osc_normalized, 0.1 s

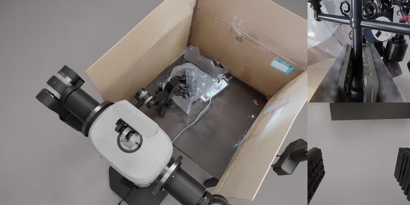R 342 -503 427, -1 1 -100, 100 -4 -1, 56. L 480 95 123, 82 -3 -57, -57 1 -82, 7. Camera -102 -191 1559, 27 21 -94, 62 -78 0

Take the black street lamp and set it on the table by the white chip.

[0.000, 0.000, 0.000, 0.000, 0.000, 0.000, -0.40, -0.002, 0.001, 0.006, -0.005, -0.005, 0.001, 1.00]
